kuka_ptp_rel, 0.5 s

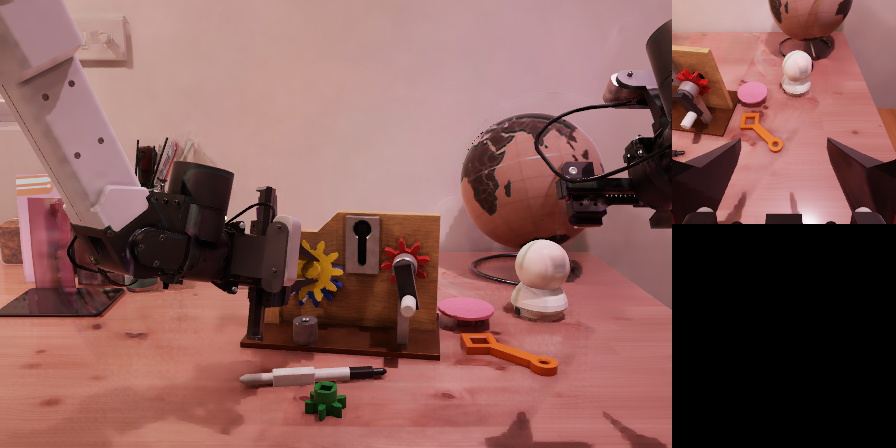R joints 10 33 35 -35 8 5, 245 -283 213, 82 2 -57, 2 -100 -1, 74. L joints -35 100 36 46 9 82, 360 27 125, 68 -66 -33, 38 -6 92, 22. Camera -338 -16 350, 97 1 -23, 2 -100 0

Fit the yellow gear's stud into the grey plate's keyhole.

R: GRIP(75.6)
L: PTP_REL {A1 -2.20, A2 8.09, A3 5.54, A4 8.47, A5 -0.63, A6 8.04}
L: GRIP(0.0)
